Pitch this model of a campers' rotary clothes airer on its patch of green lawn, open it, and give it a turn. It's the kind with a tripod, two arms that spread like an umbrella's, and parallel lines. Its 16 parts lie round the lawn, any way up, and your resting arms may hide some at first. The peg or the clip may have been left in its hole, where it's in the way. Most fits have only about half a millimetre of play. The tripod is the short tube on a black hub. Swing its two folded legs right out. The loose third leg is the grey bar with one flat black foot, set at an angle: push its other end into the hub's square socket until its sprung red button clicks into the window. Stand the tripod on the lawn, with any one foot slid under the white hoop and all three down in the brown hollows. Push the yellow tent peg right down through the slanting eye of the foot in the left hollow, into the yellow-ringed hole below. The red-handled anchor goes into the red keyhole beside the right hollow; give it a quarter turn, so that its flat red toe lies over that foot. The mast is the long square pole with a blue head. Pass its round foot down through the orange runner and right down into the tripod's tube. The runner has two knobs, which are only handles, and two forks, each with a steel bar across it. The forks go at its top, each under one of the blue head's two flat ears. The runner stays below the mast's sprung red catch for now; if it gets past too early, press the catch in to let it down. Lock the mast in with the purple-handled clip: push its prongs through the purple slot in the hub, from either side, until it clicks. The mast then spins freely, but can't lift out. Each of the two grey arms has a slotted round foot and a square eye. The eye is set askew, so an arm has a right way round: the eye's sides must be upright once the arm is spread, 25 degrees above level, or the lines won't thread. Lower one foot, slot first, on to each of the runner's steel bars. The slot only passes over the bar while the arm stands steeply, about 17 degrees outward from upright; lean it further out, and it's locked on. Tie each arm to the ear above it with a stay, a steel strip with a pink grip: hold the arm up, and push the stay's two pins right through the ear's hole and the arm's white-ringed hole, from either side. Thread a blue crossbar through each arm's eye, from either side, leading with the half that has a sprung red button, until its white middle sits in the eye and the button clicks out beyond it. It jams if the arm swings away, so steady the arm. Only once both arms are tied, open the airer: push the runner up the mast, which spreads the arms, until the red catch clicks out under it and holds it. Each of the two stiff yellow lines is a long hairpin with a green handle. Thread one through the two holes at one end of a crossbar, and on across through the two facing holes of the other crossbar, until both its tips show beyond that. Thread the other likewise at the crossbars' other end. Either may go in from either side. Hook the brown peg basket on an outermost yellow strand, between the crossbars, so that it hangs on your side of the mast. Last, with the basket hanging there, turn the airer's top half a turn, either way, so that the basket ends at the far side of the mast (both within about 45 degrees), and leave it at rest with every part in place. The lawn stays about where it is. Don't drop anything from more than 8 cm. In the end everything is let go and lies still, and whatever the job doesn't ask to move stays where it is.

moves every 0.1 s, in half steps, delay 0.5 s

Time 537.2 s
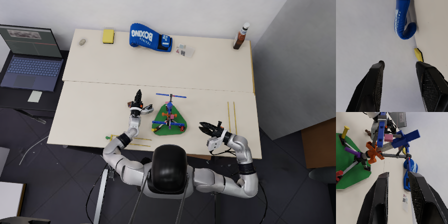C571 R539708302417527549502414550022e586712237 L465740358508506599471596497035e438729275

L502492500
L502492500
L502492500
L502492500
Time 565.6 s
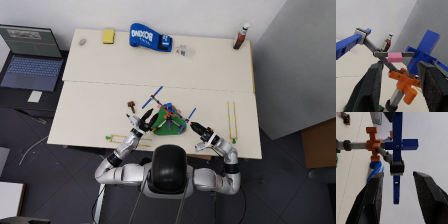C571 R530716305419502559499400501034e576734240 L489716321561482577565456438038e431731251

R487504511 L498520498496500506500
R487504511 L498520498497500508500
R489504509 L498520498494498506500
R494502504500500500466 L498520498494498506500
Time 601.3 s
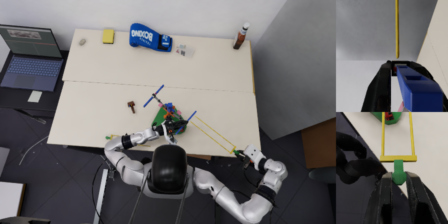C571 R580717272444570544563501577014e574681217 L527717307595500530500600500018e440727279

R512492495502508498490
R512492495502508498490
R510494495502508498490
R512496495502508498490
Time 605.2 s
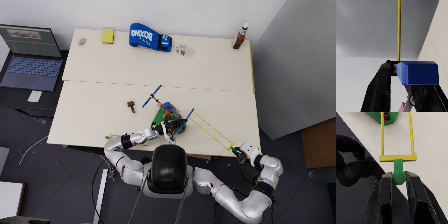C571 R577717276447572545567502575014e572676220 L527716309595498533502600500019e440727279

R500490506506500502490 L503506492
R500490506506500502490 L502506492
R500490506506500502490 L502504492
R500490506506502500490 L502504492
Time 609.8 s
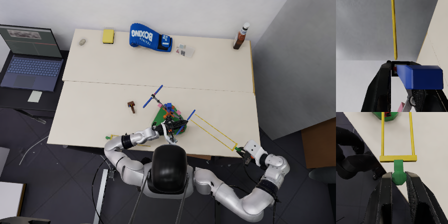C571 R581713275449575542563500578015e572674222 L527716308595500530500600499018e440726279

R500504496502502502490
R498510494
R493514490502502506490
R493514490502502506490
R496510494
R496504498
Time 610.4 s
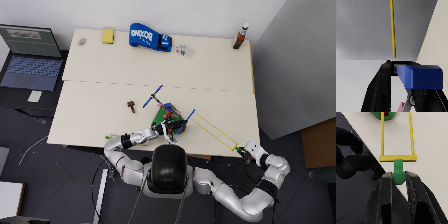C571 R582713275450575543564499577015e572674221 L527716308595500530500600499018e440726279

R496502500
hold
hold
hold
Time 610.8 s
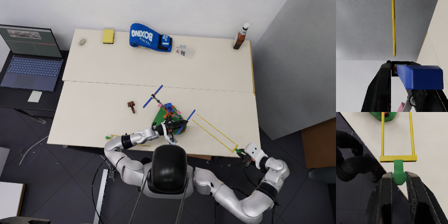C571 R581715273449573545565499576015e572675220 L527716308595500530500600499018e440726279

R492502502
R488504503
R490504503
R494502502
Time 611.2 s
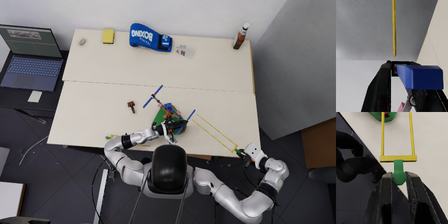C571 R581715273448573545565499576015e571675220 L527716308595500530500600499018e440726279

hold
hold
hold
hold
hold
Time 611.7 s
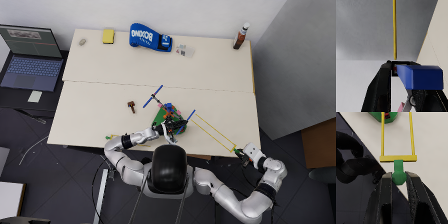C571 R580716274448572545565499576015e571675220 L527716308595500530500600499018e440726279

R500502500
hold
hold
hold
hold
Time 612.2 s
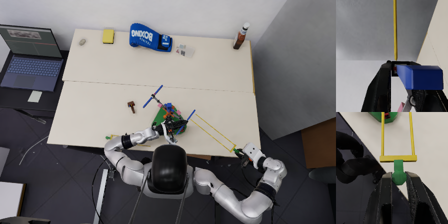C571 R579716274448573545565499576015e571674220 L527716308595500530500600499018e440726279

R496502504
R492502506
R491502509
R491500509
R493498508
R491498509
R489496509
R489498509
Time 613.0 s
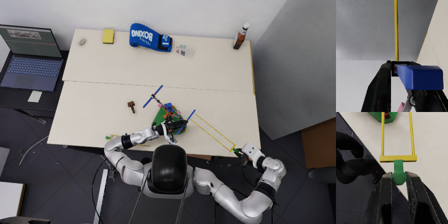C571 R579716275448573545565500576015e571674220 L527716308595500530501600499018e440726279

R487498509
R487498511
R489496509e494488506
R492496504e494488506
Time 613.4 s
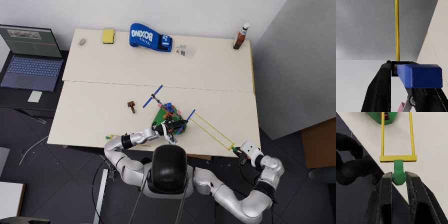C571 R577716276449573545566499575015e571674220 L527716308595500530501600499018e440726279

R496496502
R498496502
hold
hold
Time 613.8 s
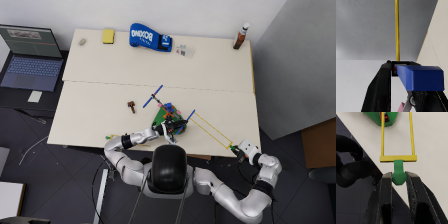C571 R576716278449573545566500575015e571673221 L527716308595500530501600499018e440726279

hold
R492498506
R485498513
R472498526
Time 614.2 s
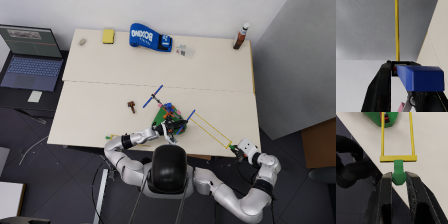C571 R575716278449573545566500575015e570672222 L527716308595500530501600499018e440726279

R462498532
R456500537
R452500539
R456500537
R462500532
R470500526
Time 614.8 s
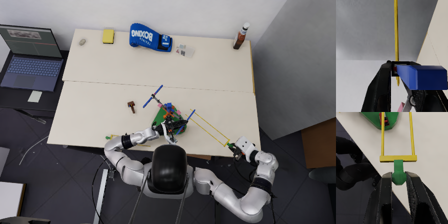C571 R571716282449573545566499576014e570671223 L527716308595500530501600499018e440726279

R481500515
R485500513
R485500511
R485500513
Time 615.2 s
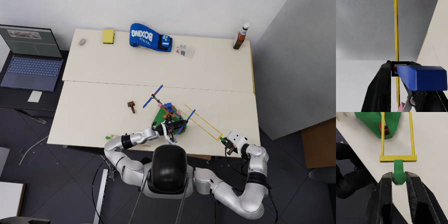C571 R564716288449573545566499575014e570669225 L527716308595500530501600499018e440726279

R485500511
R487500511
R487500511
R489500509
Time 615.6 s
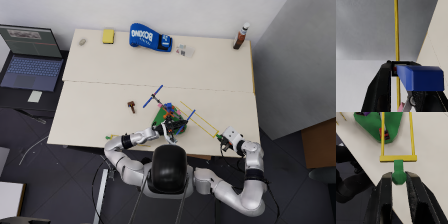C571 R561716291449573545566500575014e570669227 L527716308595500530501600499018e440726279

R492500504
Re508508500
Re508508500
hold
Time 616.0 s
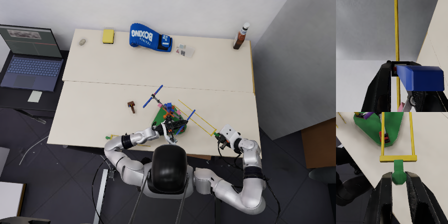C571 R559716293449573545566500575014e571668229 L527716308595500530501600499018e440726279

hold
hold
R494500506
R489500513500496500490
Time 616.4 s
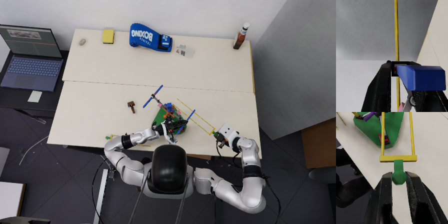C571 R558716293448573545566500575014e571669229 L527716308595500530501600499018e440726279

R477498521
R468498526
R460498531
R456498535e528526530
R469496522e529532518
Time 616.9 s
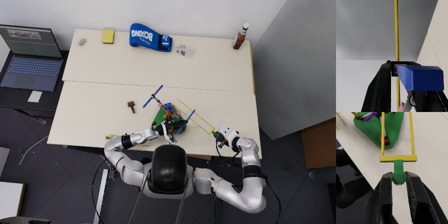C571 R557716294449573545565500576014e572669230 L527716308595500530501600499018e440726279

R475496518
R477494517
R477498521
R491498509
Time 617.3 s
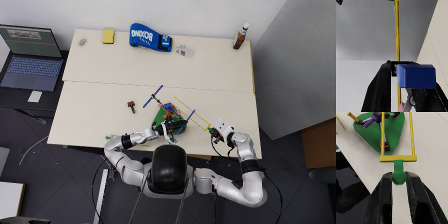C571 R551717300448573544565500576014e575672235 L527716308595500530500600499018e440726279

R492498506
R489494509
R487494513
R487494511
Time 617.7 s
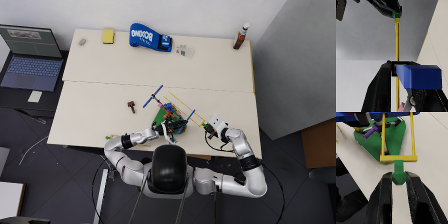C571 R546717304447572544565501576014e582682241 L527716308595500530501600499018e440726279

R485494511
R485494511
R488494507
R494494502e498496502
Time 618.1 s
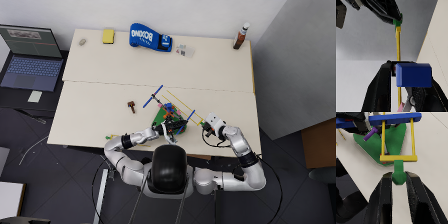C571 R544717305448573544565502576014e583687246 L527716308595500530500600499018e440726279

R496494500
hold
hold
hold
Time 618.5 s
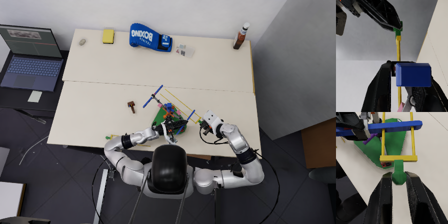C571 R542717307448573543565501576014e583689250 L527716308595500530500600499018e440726279

hold
hold
R500498500
R504500502500496502490
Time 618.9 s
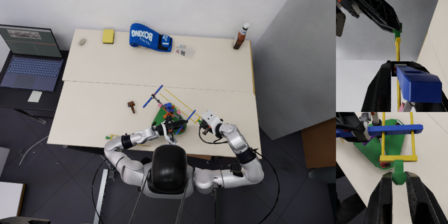C571 R542717307448574544565500576014e583688250 L527716308595500530501600499018e440726279

hold
hold
hold
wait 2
R496500506
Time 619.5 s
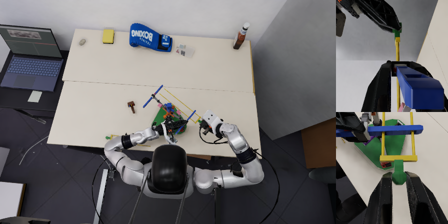C571 R542717307447573543564501577014e583688250 L527716308595500530501600499018e440726279

R493502510
R491500511
R492498506
R492498506
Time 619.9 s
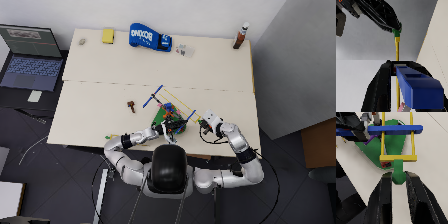C571 R542717307447573543563501577014e583689250 L527716308595500530501600499018e440726279

R493498508
R493498508
R492498506e496490504
R492498506e496488504
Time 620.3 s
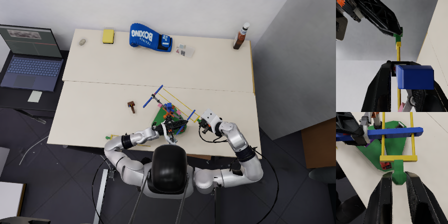C571 R541717309446573542563501577014e583689252 L527716308595500530501600499018e440726279

R492504506
R494506504
R498504504
hold
